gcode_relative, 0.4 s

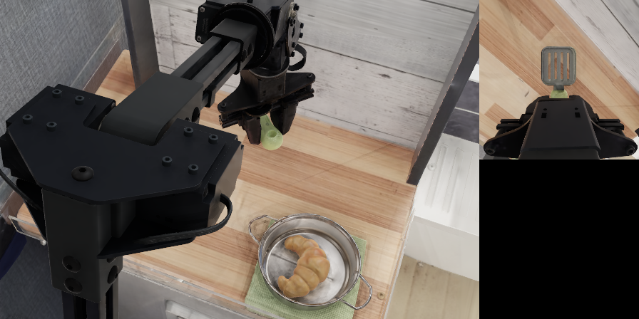R 353 14 68, -1 -3 -100, 71 -70 1, 20. Camera -10 -105 590, 51 21 -84, 38 -93 0

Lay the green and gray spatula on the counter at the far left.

G91 G1 X10.8 Y56.2 Z-22.9 A0.4 B0.4 C37.4 S0.1
